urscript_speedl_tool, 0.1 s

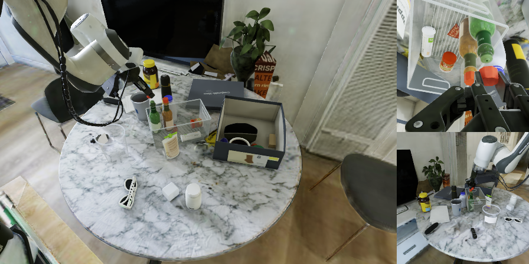R -185 514 745, 40 88 27, -57 1 82, 24. Camera 731, 1 70 72, 100 -2 0

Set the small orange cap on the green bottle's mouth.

speedl(in_tool([0.009, -0.001, 0.014, 0.00, 0.00, 0.00]), a=5)
rq_move(254)
